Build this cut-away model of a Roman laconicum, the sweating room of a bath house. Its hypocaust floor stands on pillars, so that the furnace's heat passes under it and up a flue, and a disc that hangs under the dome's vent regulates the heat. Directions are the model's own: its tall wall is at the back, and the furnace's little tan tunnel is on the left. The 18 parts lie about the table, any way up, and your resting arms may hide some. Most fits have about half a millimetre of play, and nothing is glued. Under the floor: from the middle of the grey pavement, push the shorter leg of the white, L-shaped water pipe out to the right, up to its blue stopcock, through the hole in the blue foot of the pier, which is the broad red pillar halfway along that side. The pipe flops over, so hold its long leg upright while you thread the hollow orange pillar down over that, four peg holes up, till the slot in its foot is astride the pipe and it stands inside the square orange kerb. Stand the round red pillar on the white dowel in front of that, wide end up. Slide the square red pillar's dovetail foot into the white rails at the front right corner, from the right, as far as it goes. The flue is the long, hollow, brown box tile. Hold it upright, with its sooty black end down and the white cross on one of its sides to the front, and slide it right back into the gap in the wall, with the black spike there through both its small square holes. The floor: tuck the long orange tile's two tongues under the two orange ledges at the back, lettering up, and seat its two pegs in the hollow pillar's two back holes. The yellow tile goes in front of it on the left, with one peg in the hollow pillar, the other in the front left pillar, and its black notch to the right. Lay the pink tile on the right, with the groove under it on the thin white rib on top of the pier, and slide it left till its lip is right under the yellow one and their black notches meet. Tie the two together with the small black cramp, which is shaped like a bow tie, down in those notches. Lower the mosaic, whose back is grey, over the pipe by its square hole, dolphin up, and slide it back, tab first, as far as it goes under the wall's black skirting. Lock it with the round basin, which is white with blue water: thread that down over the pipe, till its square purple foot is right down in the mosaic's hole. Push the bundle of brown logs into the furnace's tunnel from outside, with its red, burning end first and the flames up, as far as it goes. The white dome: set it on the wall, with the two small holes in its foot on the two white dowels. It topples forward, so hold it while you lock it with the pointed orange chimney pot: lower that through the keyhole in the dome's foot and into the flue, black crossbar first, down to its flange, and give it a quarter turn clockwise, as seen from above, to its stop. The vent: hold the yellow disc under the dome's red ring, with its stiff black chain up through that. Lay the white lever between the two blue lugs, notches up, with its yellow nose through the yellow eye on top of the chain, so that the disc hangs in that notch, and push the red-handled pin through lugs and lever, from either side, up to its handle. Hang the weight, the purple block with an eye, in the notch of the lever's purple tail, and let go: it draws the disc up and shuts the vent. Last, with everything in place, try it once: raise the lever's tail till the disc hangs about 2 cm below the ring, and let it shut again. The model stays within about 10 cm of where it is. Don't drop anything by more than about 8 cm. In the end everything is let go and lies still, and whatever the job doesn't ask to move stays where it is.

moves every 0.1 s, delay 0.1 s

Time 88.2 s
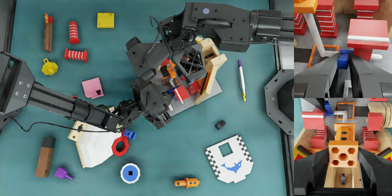C578 R528659307502600497456504590033 L529690298574543551554506416009

R500500498 L500499498
R500502498 L500499497
R500503498 L500500498
R500504498 L501500497
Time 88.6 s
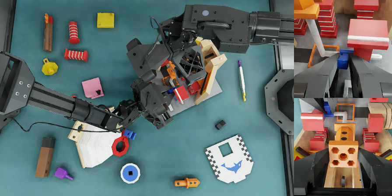C578 R529661307501600497456504590033 L529690298574543551554506416009

R500502498 L501499497
R499501498 L501499498
R500500498 L500499498
R499499498 L500499498
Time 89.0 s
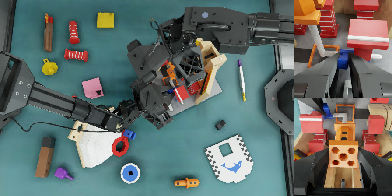C578 R528662307501600497456503590033 L529690298574543551554506416009

R499501498500500499490 L500500497
R500503498 L501500498
R500502498 L500500497
L501499498
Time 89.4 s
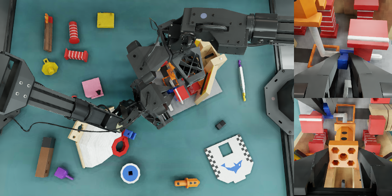C578 R529663307502600497456504590033 L529690298574543551554506416009

R499499498 L500499498
L501499497
R499499498 L500500498
R499499498 L500499498
R499499498 L501499498
R499499498 L500499498
L500499497
R499499498 L501499498
L500499498
L500500498
L501499498
L500500497
L501499498
L500499498
L500499498
L501499498
L500500497
L501499498
L501499498
L500499498
hold
L500500498
L500500498500501500514
L501499498500501499508
L500499498500501500505
